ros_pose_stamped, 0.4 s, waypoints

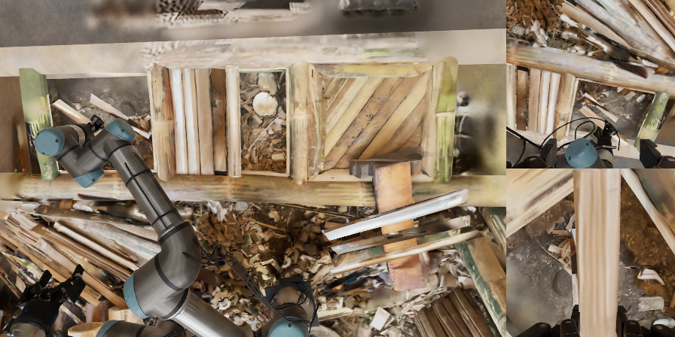R 737 324 204, 11 10 -99, -67 74 1, 38. L 372 272 596, 48 0 -88, 0 100 0, 87. Camera 586 -403 1446, -7 17 -98, -21 -97 -15
right_pose: {position: {x: 0.7371, y: 0.3240, z: 0.2042}, orientation: {x: -0.356, y: 0.931, z: 0.029, w: 0.070}}
right_gripper: {position: 0.0385}
left_pose: {position: {x: 0.3721, y: 0.2722, z: 0.5959}, orientation: {x: 0.001, y: 0.968, z: -0.001, w: 0.250}}
left_gripper: {position: 0.0870}

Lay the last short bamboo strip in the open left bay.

right_pose: {position: {x: 0.7199, y: 0.3489, z: 0.2008}, orientation: {x: -0.358, y: 0.931, z: 0.030, w: 0.066}}
right_gripper: {position: 0.0000}
left_pose: {position: {x: 0.3722, y: 0.2723, z: 0.5960}, orientation: {x: 0.000, y: 0.968, z: -0.001, w: 0.250}}
left_gripper: {position: 0.0876}
